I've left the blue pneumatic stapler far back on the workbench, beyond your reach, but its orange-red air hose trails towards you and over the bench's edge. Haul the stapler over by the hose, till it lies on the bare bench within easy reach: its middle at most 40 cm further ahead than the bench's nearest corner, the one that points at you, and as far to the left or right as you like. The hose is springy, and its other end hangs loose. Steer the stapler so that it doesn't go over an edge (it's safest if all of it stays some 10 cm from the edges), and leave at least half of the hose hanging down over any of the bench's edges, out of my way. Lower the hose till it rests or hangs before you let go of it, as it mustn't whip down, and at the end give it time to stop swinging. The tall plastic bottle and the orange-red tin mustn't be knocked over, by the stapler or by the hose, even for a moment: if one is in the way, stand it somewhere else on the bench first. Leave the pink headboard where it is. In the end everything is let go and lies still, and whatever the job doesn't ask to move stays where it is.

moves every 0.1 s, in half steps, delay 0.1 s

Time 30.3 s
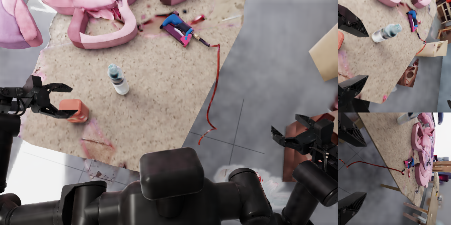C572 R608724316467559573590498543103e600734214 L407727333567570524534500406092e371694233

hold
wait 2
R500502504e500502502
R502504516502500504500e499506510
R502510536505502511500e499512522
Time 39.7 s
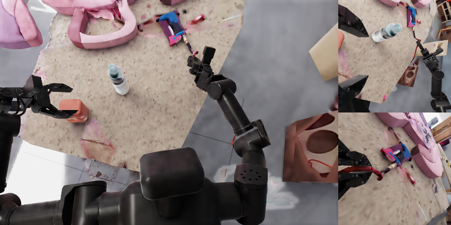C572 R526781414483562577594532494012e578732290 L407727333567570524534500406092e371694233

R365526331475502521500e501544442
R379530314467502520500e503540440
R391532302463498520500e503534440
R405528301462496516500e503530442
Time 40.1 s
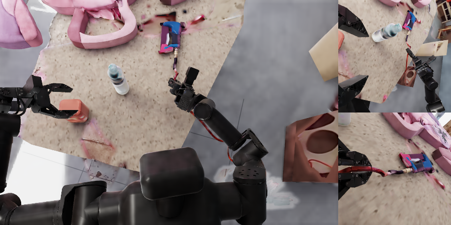C572 R501785380476573564588544483012e579740279 L407727333567570524534500406092e371694233

R424522308460494511500e502524448
R439516323463492510500e502520454
R452510349467492508500e503516462
R469506386475494505500e501510472
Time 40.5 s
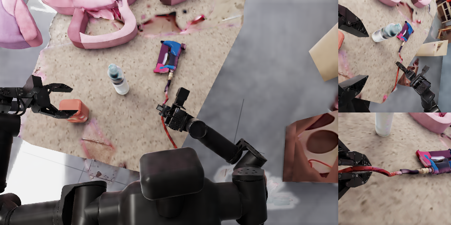C572 R488788345469585543585545473012e579745270 L407727333567570524534500406092e371694233

R480502429486496502500e502506482
R492504465494498501500e501502492
R496504485
R497504492
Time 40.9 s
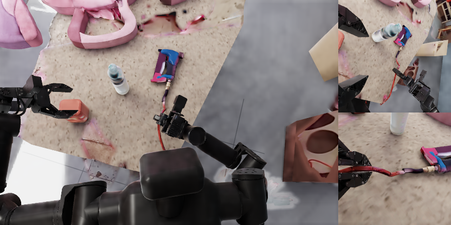C572 R485788333466588535585544470012e579746267 L407727333567570524534500406092e371694233

R497504492
R497504492
R497504492
R497504494
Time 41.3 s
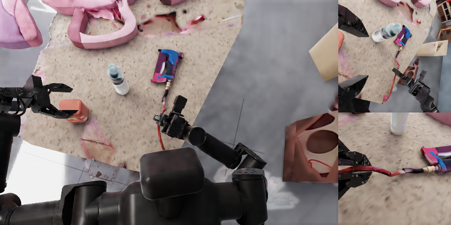C572 R485788333466588535585544470012e579746267 L407727333567570524534500406092e371694233

R498502496
hold
hold
hold
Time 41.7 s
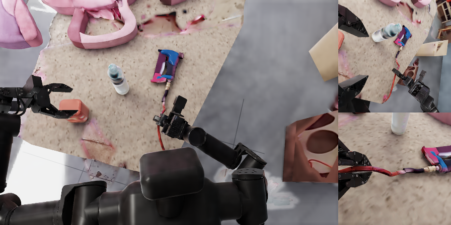C572 R485789333466588534585544470012e580746266 L407727333567570524534500406092e371694233

hold
hold
hold
hold
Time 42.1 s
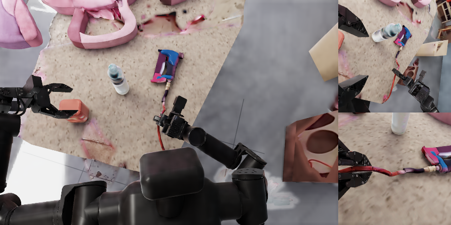C572 R485789333466588534585544470012e579746267 L407727333567570524534500406092e371694233

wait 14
R483498488496498503500e495500505
R443490455488494513500e488498515
R397480415477492523500e479496526
R371474370466488528500e469494537
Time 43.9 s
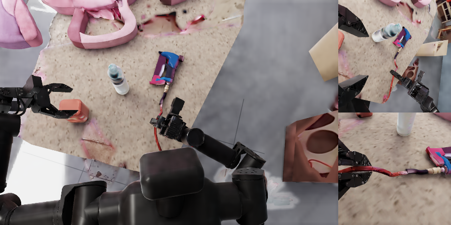C572 R477788326460588527582547468012e578746268 L407727333567570524534500406092e371694233

R374480340459486523500e465492542
R398492323456484513500e462488544
R434506327459486503500e467486542
R468516347464490496500e473486539
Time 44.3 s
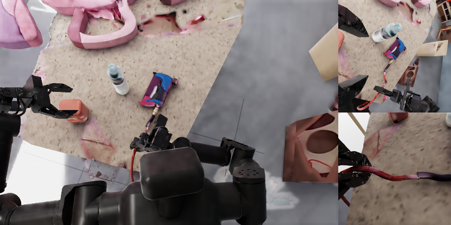C572 R455787291447585494579546459012e572744275 L407727333567570524534500406092e371694233

R494522382473492489500e478486532
R502514432487494490500e485490520
R498502480e493496509
R496496502
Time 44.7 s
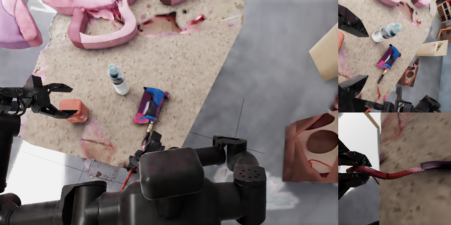C572 R454791270453585477583533456012e568743280 L407727333567570524534500406092e371694233

R495494505
R497494508
R497494506
R495494505
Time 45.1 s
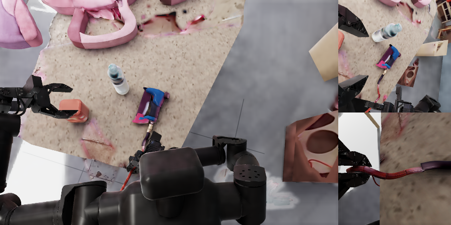C572 R454791269453585477583533456011e568742280 L407727333567570524534500406092e371694233

R497496506
R498498504
hold
hold
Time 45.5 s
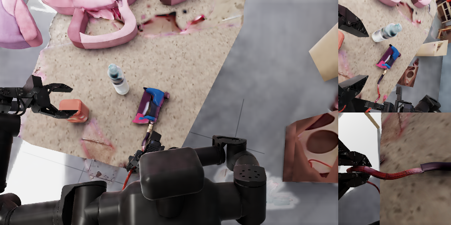C572 R453791270453585477583534456011e568742281 L407727333567570524534500406092e371694233

hold
hold
hold
hold
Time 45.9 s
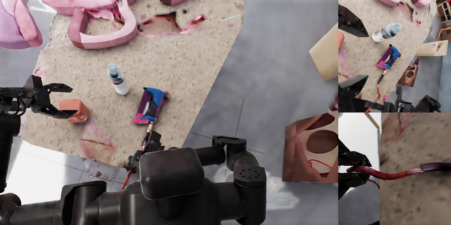C572 R453791270453585477583534456011e568742281 L407727333567570524534500406092e371694233

hold
hold
hold
hold
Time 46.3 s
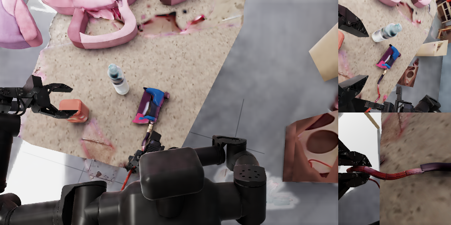C572 R453791270453585477583534456011e568742281 L407727333567570524534500406092e371694233

hold
hold
hold
hold
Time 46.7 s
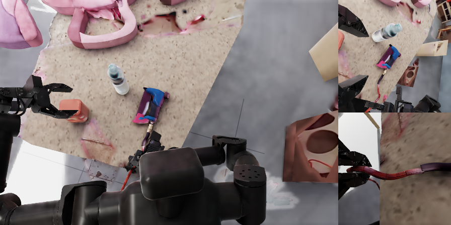C572 R453791270453585477583534456011e568742281 L407727333567570524534500406092e371694233

R498502504500502500508
R495504507
R493506507502504500500
R495506507
R497506506
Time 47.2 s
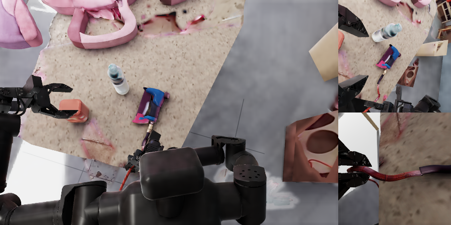C572 R452791271452585479582535455012e567743281 L407727333567570524534500406092e371694233

R497506506502504500500
R497506508
R500506504e499494508
R500506504e499494510
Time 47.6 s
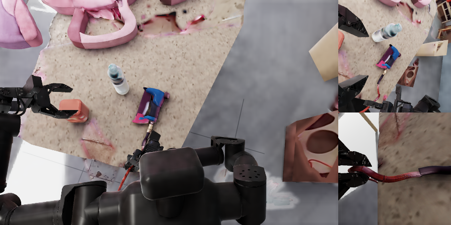C572 R451792272451585480581536454012e566743280 L407727333567570524534500406092e371694233

R499506508
R499506508502504498500
R499506508
R499506506
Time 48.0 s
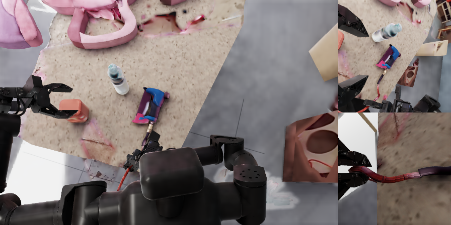C572 R450792272451585481581536453012e566742281 L407727333567570524534500406092e371694233

R499506506
R499506506502502500500
R499504508
R501506508
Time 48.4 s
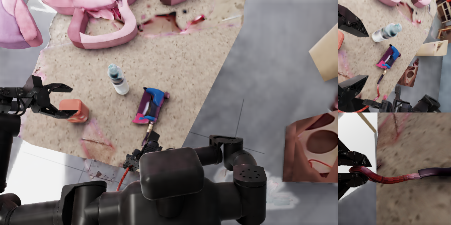C572 R450793273451585482580536453012e565742281 L407727333567570524534500406092e371694233

R499506508500504498500
R499506508
R501506506
R503506504
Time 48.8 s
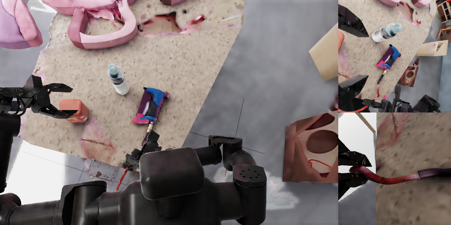C572 R449793273451585483580536452012e564743281 L407727333567570524534500406092e371694233

R503506504
R503504504
R503504504
R503504504
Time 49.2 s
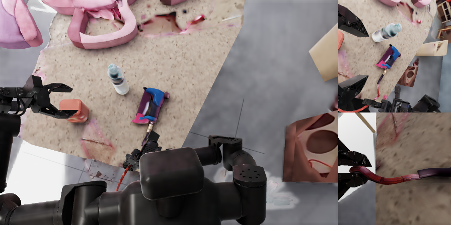C572 R449793273451586483580536452012e564743281 L407727333567570524534500406092e371694233

R503502504
R502502504
hold
hold
